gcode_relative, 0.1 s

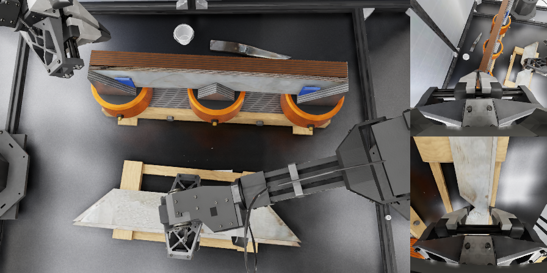R -96 23 35, -3 1 -100, -99 10 3, 55. L 197 149 264, 23 -62 -75, -96 -27 -8, 0. Camera -129 -23 805, 26 1 -97, -1 -100 -1

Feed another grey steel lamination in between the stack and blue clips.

T1 G91 G1 X0.1 Y-0.1 Z0.4 A0.0 B0.0 C0.0 S29.5
